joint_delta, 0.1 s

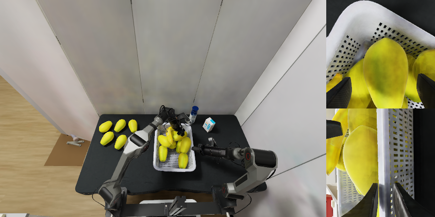R joints -8 95 -22 95 53 -79, 260 -166 104, 38 77 -52, -3 -55 -83, 14. L joints -38 137 -126 -21 70 31, 383 -80 131, -3 -41 -91, -89 -41 21, 75. Camera -125 70 977, 64 -3 -76, -2 -100 3

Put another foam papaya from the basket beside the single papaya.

R499499501499494505491 L492550473493504496499
